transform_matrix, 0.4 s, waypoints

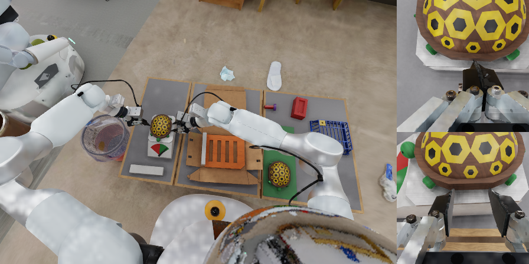R 463 252 329, 0 73 -68, 100 0 -1, 37. L 456 373 333, 4 -53 -85, -100 -7 -1, 0. Camera 129 67 1183, 36 6 -93, 14 -99 -1
right matrix: 0.004 1.000 -0.004 0.463 0.681 0.001 0.732 0.252 0.732 -0.006 -0.681 0.329; gripper: 0.037
left matrix: 0.052 -0.998 0.045 0.456 -0.847 -0.068 -0.527 0.373 0.529 -0.011 -0.849 0.333; gripper: 0.000

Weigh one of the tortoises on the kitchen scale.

right matrix: -0.003 1.000 -0.012 0.459 0.680 0.011 0.733 0.250 0.733 -0.006 -0.680 0.330; gripper: 0.036
left matrix: 0.044 -0.999 0.031 0.450 -0.841 -0.053 -0.539 0.373 0.540 -0.003 -0.842 0.331
